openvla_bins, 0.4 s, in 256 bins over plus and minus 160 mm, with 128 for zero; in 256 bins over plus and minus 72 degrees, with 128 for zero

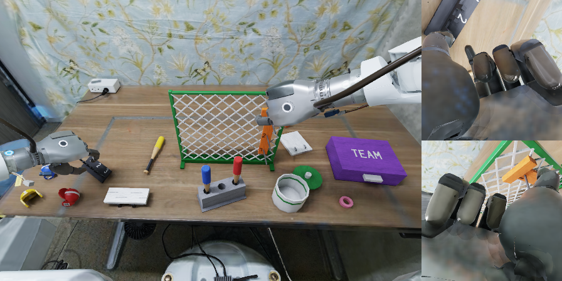R 172 -73 550, 9 -23 97, 100 1 -9, 70, tips -62 -121 237, -63 -207 238, -22 -139 139, -2 -145 134, 13 -153 126. L -397 80 690, -15 38 91, 54 -74 40, 22, tips -50 155 216, -52 189 218, -21 151 135, -3 156 125, 14 163 110. Camera 630, -2 -69 -73

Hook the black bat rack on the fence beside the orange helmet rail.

128 128 128 128 128 128 195 128 128 128 128 128 128 128 128 128 128 128 128 128 128 128 124 137 148 129 127 127 65 128 128 128 128 128 128 128 128 128 128 128 128 128 128 128
